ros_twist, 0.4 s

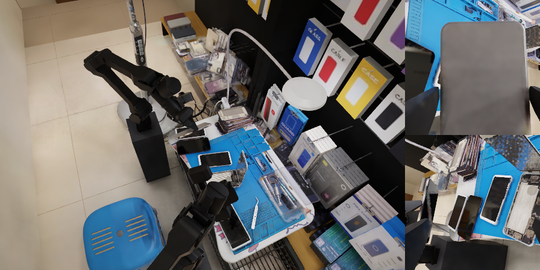R 150 -144 204, 48 73 -49, 20 -64 -75, 86. L 168 110 161, 49 -57 -66, 9 -72 69, 72. Camera -18 -472 975, 21 54 -82, 94 -35 1

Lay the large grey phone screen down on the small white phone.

right_twist: {linear: {x: 0.038, y: -0.102, z: -0.047}, angular: {x: -1.14, y: -0.43, z: 0.58}}
right_gripper: {position: 0.086}
left_twist: {linear: {x: 0.031, y: 0.117, z: -0.091}, angular: {x: 1.26, y: -0.05, z: -0.45}}
left_gripper: {position: 0.060}
